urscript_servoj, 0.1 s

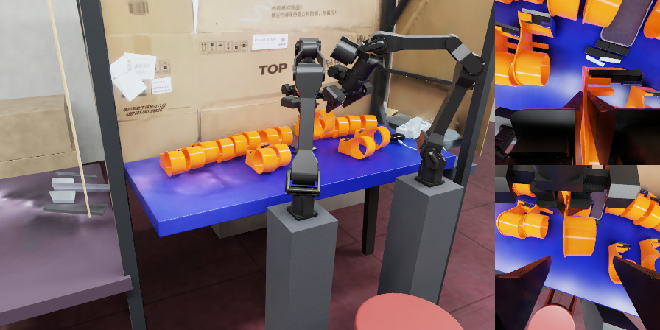R joints 54 75 74 -63 19 32, 223 -21 206, 51 14 -85, 29 -96 2, 80. L joints -31 114 109 -86 0 -48, 315 37 143, -3 2 -100, 29 -96 -2, 2. Camera -813 751 573, 83 -37 -41, -41 -91 -1
servoj([0.9435, 1.3135, 1.2863, -1.0916, 0.3349, 0.5601]) # right
rq_move(18) # right
servoj([-0.5450, 1.9972, 1.8988, -1.5077, 0.0018, -0.8406]) # left
rq_move(248) # left

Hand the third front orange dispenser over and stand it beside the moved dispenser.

servoj([0.8906, 1.3518, 1.1872, -0.9270, 0.2828, 0.5369]) # right
rq_move(17) # right
rq_move(255) # left
